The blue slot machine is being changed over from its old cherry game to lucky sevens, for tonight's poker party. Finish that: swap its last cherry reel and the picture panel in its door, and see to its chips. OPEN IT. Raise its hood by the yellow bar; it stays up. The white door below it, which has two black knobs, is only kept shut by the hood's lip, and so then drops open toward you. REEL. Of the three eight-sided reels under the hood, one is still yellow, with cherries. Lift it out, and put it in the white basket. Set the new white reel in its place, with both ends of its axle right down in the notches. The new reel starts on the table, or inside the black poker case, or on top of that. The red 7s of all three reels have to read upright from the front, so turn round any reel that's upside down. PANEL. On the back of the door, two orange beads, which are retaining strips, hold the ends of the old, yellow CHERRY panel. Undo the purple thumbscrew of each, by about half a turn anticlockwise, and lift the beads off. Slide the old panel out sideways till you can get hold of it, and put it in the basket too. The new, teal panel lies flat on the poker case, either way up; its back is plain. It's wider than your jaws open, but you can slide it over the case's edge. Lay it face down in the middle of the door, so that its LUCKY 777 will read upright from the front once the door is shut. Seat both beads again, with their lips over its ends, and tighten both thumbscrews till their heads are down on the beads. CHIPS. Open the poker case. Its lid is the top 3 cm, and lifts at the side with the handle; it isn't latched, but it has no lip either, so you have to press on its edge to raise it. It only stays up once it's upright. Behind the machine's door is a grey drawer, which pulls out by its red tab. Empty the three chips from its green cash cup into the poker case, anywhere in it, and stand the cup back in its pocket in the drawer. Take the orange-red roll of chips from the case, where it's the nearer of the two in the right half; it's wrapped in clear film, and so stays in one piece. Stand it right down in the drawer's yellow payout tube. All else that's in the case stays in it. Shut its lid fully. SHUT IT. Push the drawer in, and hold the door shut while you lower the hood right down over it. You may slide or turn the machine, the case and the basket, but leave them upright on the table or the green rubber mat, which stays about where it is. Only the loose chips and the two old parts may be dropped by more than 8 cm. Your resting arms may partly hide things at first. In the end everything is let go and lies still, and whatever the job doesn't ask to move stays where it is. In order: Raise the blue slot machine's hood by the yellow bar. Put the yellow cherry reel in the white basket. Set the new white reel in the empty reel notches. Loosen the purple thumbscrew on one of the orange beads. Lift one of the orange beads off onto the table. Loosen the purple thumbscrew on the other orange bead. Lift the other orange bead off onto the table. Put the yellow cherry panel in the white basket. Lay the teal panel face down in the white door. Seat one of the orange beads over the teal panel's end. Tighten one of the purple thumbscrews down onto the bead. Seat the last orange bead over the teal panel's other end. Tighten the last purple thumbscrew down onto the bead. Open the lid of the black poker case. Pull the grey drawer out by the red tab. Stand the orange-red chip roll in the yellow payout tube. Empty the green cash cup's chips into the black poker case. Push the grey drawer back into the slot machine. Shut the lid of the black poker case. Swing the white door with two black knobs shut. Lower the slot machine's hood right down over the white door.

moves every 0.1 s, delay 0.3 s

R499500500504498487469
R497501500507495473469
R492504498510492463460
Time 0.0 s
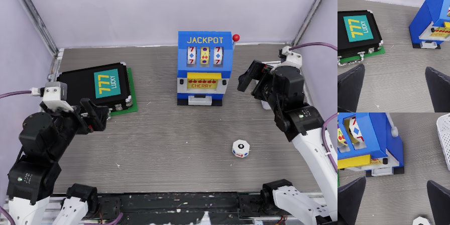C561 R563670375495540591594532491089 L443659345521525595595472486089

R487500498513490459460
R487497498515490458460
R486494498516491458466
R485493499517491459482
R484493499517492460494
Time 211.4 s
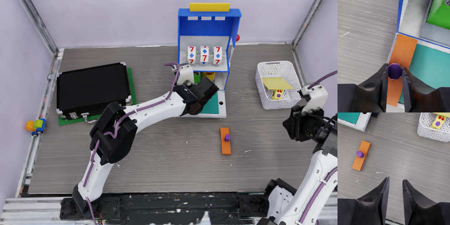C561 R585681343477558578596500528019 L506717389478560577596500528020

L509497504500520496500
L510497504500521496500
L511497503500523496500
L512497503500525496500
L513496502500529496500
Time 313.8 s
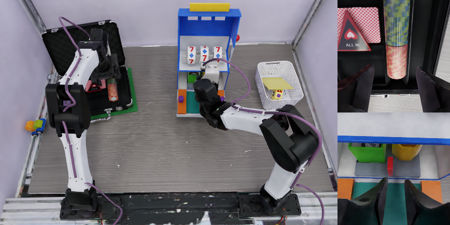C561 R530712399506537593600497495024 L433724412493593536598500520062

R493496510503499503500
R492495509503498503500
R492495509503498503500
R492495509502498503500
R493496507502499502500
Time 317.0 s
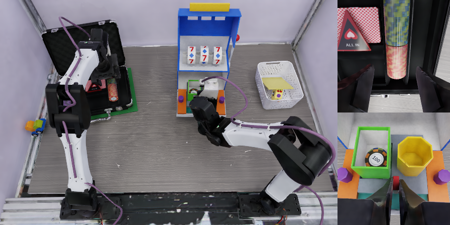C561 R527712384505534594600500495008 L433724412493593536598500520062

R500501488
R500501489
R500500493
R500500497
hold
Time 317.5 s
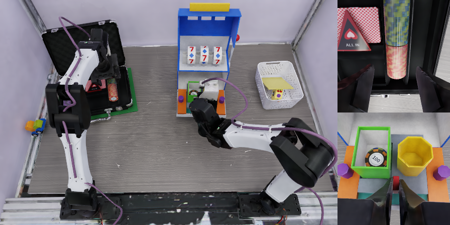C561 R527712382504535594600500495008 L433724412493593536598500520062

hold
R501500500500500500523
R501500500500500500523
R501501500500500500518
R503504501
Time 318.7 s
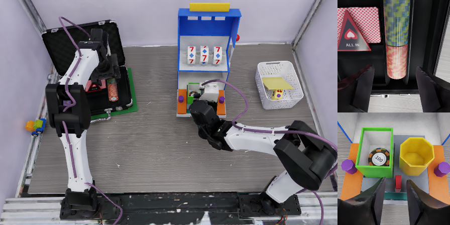C561 R526711381503534594600501497030 L433724412493593536598500520062

R502480472502502500500
R502483479502502500500
R505492488
R506497494501503498500
R507498497501503498500
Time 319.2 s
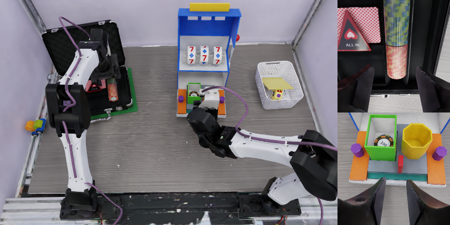C561 R525707371501536593600501498030 L433724412493593536598500520062

R506497498501503498500
R506497499501502498500
R505496499
R504496499
R503496499
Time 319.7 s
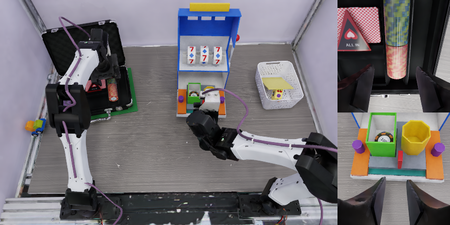C561 R525707369501536593600501498030 L433724412493593536598500520062

R501498499
hold
hold
hold
hold
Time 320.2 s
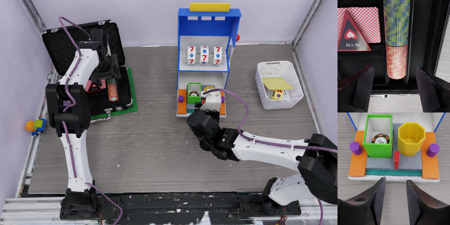C561 R526706369504535594600500496030 L433724412493593536598500520062

L502505502501499500494
L503512505502498499494
L504518505502499499488
L504524504501499500492
L503527502499499500494
L502526503
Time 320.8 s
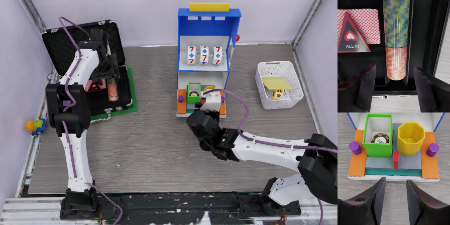C561 R527706368504535594600500496030 L433724413493592537598500520055

L502523502
L501522499499499500500
L501515499
L501510499
L501507499
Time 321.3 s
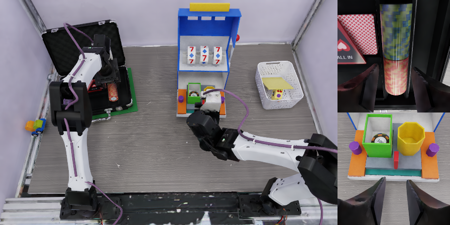C561 R527706368504535594600500496030 L433732413493593536598500520049

L501505498
L501505498
L501505497
L501504498
L501502499
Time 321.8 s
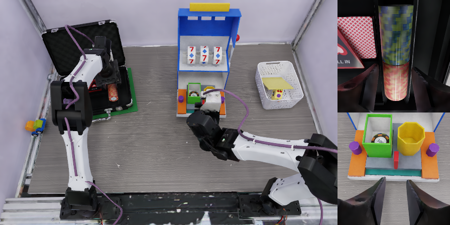C561 R527706368504535594600500496030 L433734414493593536598500520049

L501503498
L501502498
L501502498
L501502498
L501502498
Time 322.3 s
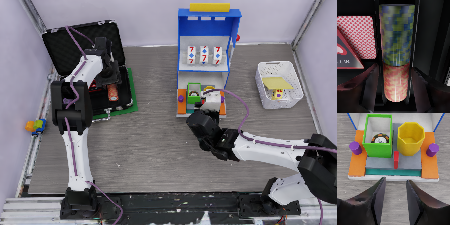C561 R527706368504535594600500496030 L433735414492593536598501521049

L501502498
L501502498
L501502498
L501502498
L501502498499500499494
L501502498499500499494
L501502498499500499488
L501502498499500499488
L500502498499500499488
L499502497499500500488
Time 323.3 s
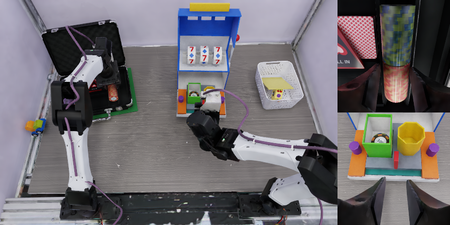C561 R527706368504535594600500496030 L433735414491593537598501521044

L499502497499500500494
L499502497499500500494
L499498497498500500494
L499494496498500500504
L501493493
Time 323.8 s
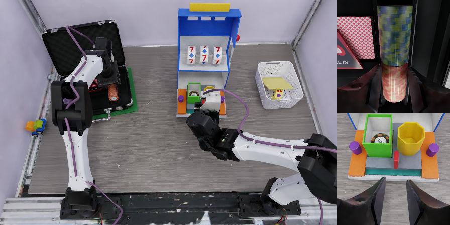C561 R527706368504535594600500496030 L433735414492592537598500521039

L502492490500500500500
L503493484
L504494478
L504497478497501500500
L504501480495501500500
L502500485495501500500
L502500486495501500500
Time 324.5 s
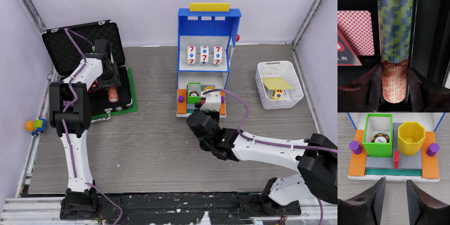C561 R526706368504535594600500496030 L434735412493591540598499522039

L502500486495501501500
L502500486495501501500
L502500486495501501500
L502500486495501501500
L502500487495501500500
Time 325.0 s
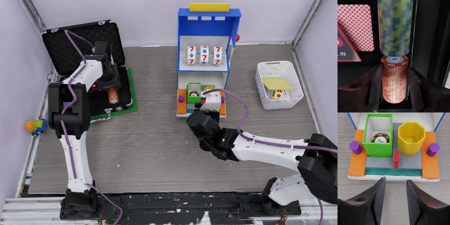C561 R526706368504535594600500496030 L434735411493591540598498522039

L501500489495501500500
L501500491496501500500
L501499492496501500500
L500499493497501500500
L500499495
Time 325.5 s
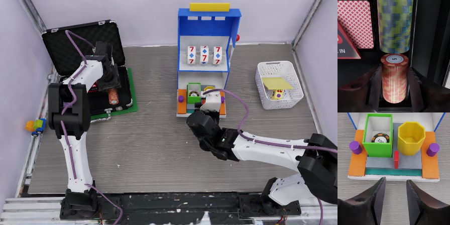C561 R526706368504535594600500496030 L434735410492592539598499521039

L500499497
hold
hold
L499499501
L499499502
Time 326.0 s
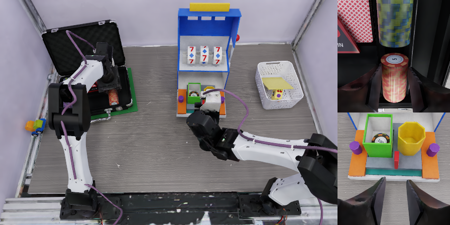C561 R526706368504535594600500496030 L435735408492593537598500521039

L499499503
L499499503
L499499503
L499499503
L499499503
L499499503501500500514
L499499502501500500508
L499499503501500500506
L501498508503500500500
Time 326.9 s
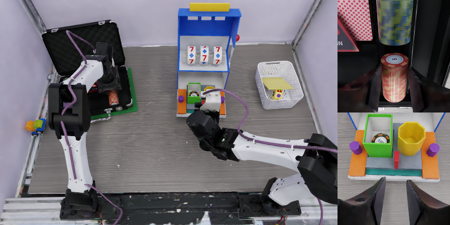C561 R526706368504535594600500496030 L435735407493593536598500521039

L501497510504499500500
L501497510504499500500
L500497510504499500500
L499499499490499497500
L499500487475499495500
L499504496476499495500
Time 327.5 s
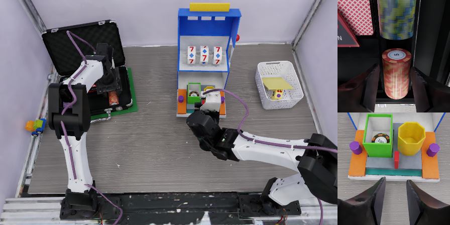C561 R526706368504535594600500496030 L434735405492594533598501520047

L496511499480499496500
L496512489485499497500
L498506488489500498500
L497504488493500499500
L497504488493500499500
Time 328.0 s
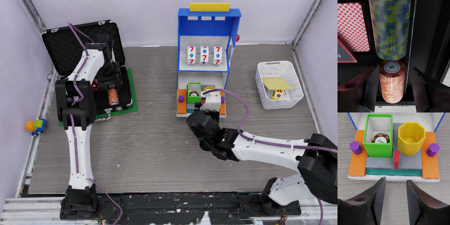C561 R526706368504535594600500496030 L435736410496598521598500520047

L497504488493500499500
L497504488493500499500
L497504489494499500500
L497504489495500500500
L497504490495500501500
